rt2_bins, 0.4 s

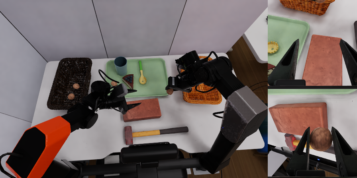R 317 -158 158, 15 40 -91, -9 -91 -41, 30. L 284 5 170, 22 -93 -30, -97 -23 0, 59. Camera 50 29 766, 42 -3 -91, -7 -100 0

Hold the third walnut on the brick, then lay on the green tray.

0 122 164 128 142 120 148 255 128 128 128 128 128 128 90
